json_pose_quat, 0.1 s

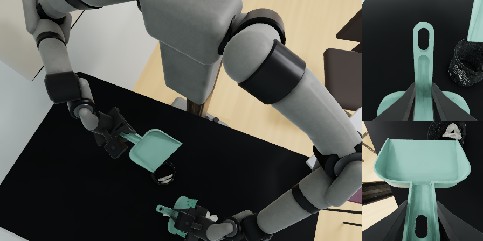R 304 -47 245, -24 47 -85, 89 -24 -39, 30. L 423 200 151, 18 -84 -52, -98 -21 -1, 18. Base. Camera 362 186 868, -28 -19 -94, -55 84 0
{"right": {"position": [0.304, -0.047, 0.245], "rotation": [0.272, -0.787, -0.553, -0.036], "gripper": 0.030}, "left": {"position": [0.423, 0.200, 0.151], "rotation": [0.304, 0.675, -0.551, 0.385], "gripper": 0.018}, "base": [0.000, 0.000, 0.000]}

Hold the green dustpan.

{"right": {"position": [0.310, -0.039, 0.255], "rotation": [0.264, -0.787, -0.557, -0.042], "gripper": 0.000}, "left": {"gripper": 0.000}, "base": [0.000, 0.000, 0.003]}
